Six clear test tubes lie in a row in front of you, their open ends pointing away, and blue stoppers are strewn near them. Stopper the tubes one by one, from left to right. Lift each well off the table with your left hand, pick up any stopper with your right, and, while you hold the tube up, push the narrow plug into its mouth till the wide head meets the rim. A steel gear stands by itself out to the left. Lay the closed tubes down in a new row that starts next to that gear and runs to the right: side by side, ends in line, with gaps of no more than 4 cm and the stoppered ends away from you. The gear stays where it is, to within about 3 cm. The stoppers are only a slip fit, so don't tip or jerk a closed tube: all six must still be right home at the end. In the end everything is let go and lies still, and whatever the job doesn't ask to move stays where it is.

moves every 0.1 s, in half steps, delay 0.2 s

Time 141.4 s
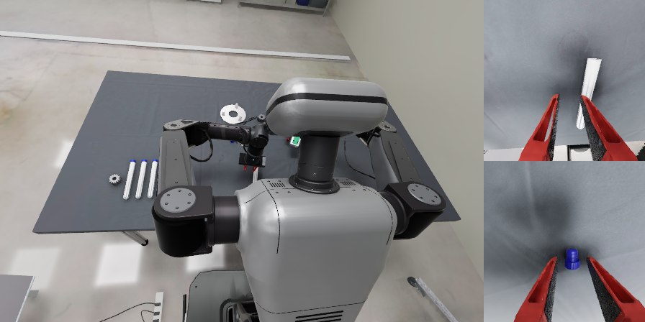C558 R593714410499600500405500530042 L537706358503600498600497492030

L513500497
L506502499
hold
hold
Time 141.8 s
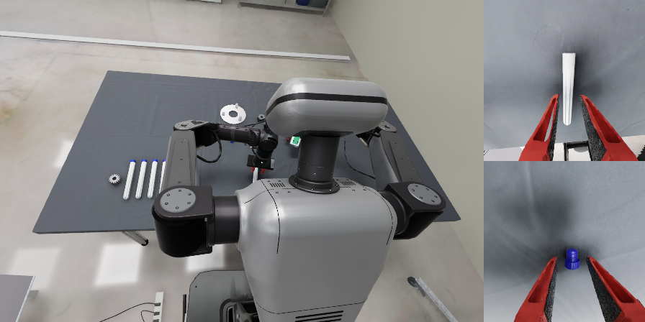C558 R593714410499600500405500530042 L543705356503600499599497489030

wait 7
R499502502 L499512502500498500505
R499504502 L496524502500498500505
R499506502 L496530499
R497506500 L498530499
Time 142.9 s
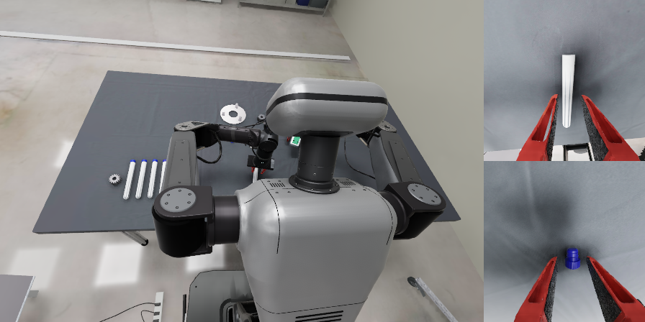C558 R593714411500600500405500530042 L544707356503600500599497490033

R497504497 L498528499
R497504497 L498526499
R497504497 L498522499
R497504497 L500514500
